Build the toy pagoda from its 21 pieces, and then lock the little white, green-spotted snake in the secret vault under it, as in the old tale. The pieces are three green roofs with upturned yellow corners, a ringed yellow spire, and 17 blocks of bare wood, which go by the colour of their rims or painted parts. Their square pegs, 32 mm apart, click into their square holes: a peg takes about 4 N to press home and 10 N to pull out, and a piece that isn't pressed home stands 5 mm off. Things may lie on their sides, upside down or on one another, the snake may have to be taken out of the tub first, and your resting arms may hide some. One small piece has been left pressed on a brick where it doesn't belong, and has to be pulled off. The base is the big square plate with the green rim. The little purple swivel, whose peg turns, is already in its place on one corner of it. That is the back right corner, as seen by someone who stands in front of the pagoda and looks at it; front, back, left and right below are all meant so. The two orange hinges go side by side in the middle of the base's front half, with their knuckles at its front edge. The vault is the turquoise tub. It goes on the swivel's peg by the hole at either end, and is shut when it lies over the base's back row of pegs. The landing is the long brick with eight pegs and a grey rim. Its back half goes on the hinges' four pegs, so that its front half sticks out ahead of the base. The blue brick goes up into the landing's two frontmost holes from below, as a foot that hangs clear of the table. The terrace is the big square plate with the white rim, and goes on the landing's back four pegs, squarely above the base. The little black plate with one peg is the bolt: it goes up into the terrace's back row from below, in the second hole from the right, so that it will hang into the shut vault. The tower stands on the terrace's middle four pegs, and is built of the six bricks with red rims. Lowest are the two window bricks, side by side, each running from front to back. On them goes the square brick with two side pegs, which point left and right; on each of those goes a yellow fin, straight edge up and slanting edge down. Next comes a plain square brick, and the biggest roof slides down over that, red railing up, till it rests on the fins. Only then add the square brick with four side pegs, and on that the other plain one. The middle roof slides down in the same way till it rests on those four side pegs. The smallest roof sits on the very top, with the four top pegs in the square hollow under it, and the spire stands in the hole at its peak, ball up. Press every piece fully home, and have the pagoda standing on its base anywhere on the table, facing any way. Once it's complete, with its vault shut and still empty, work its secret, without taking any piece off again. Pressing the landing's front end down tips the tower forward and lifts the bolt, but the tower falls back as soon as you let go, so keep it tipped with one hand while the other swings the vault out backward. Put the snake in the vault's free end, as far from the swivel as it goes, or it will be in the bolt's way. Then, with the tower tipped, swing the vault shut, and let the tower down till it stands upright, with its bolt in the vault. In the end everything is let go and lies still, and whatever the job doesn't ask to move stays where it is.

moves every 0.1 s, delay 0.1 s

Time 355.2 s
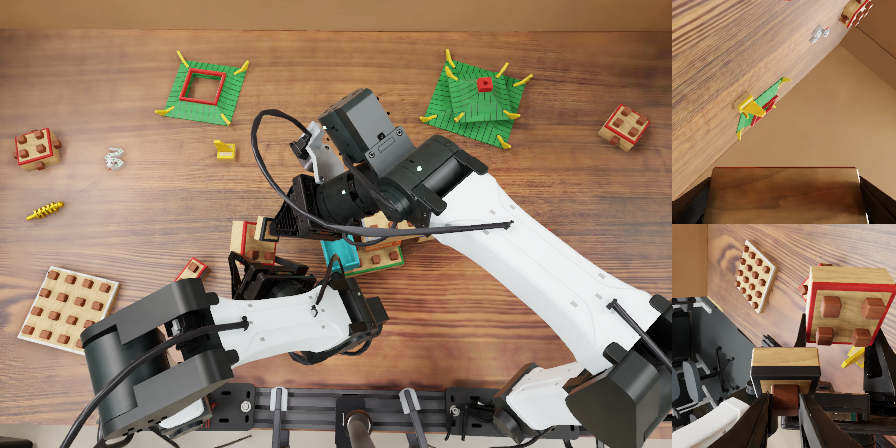C569 R478653304424564493562576521012 L463677305443535574430432479063

R505496500 L497500499
R504497499 L497500499
R503499499 L497500499
L497500499
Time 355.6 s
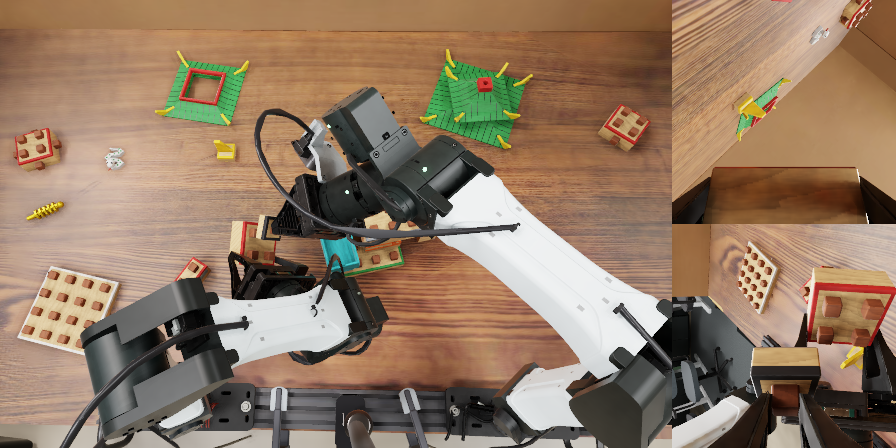C569 R478652304423564494561576524012 L463677305443536574430432479063

R501502500 L497500499
L498500499
hold
hold
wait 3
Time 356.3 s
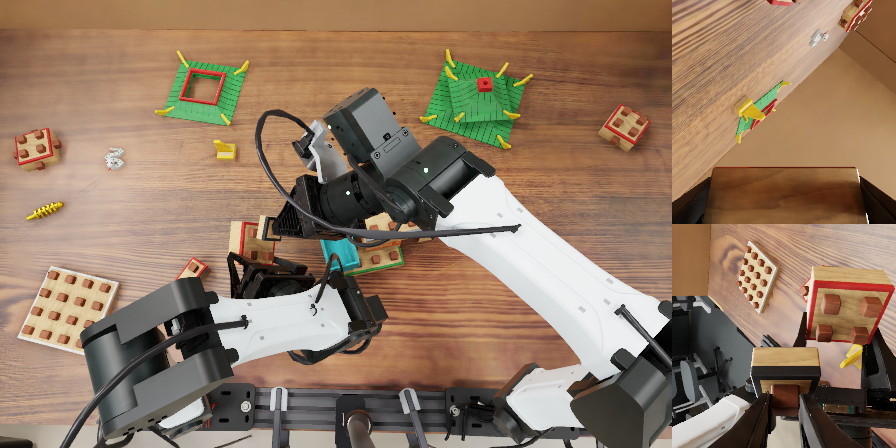C569 R479652304423564494561576524012 L463677304442536573430432478063

hold
hold
hold
hold
